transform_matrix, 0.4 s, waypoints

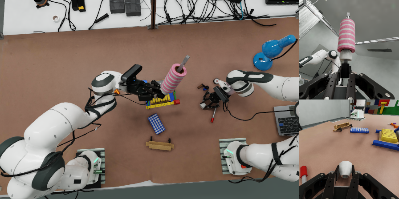R 334 -325 28, -45 74 -50, 86 52 0, 36. L 353 9 508, -39 -81 44, -67 58 47, 23. Camera 237 72 1203, 14 -1 -99, -7 -100 0
right matrix: -0.258 0.856 -0.449 0.334 0.427 0.517 0.741 -0.325 0.867 -0.001 -0.499 0.028; gripper: 0.036
left matrix: 0.635 -0.667 -0.389 0.353 0.108 0.576 -0.811 0.009 0.765 0.473 0.437 0.508; gripper: 0.023

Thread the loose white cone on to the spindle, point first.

right matrix: -0.237 0.859 -0.453 0.341 0.428 0.511 0.745 -0.322 0.872 -0.017 -0.489 0.021; gripper: 0.000
left matrix: 0.635 -0.668 -0.389 0.353 0.108 0.575 -0.811 0.009 0.765 0.473 0.438 0.508; gripper: 0.000
